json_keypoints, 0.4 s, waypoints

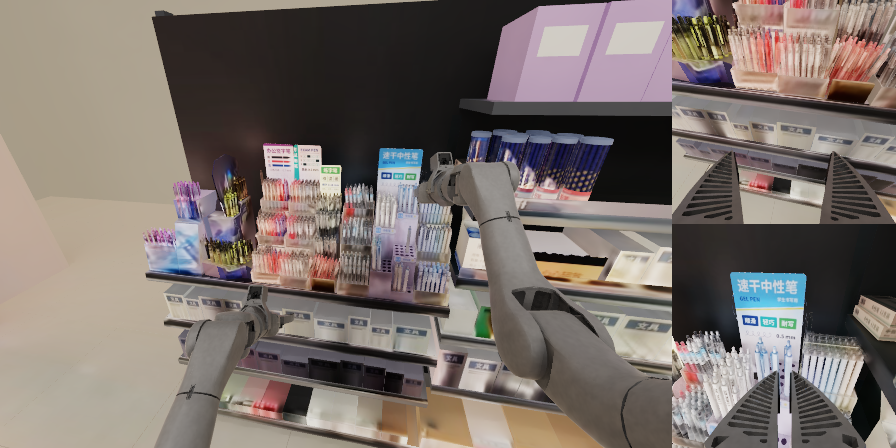R 736 -260 375, 92 0 -40, 0 -100 1, 14. L 533 221 44, 77 -1 -64, -1 -100 0, 119. Base. Camera -108 23 678, 90 -1 -44, -1 -100 -1
{"right": {"points": [625.6, -260.1, 423.0, 735.6, -243.4, 375.0, 735.7, -277.3, 375.4]}, "left": {"points": [441.0, 222.6, 120.2, 532.6, 152.0, 43.8, 534.2, 290.9, 43.6]}, "base": [0.0, 0.0, 0.000]}

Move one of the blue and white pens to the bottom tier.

{"right": {"points": [629.7, -265.5, 442.3, 739.8, -249.1, 394.5, 739.9, -282.6, 394.9]}, "left": {"points": [441.0, 222.6, 120.2, 532.7, 152.0, 43.7, 534.2, 290.9, 43.5]}, "base": [-0.1, 0.0, 0.000]}
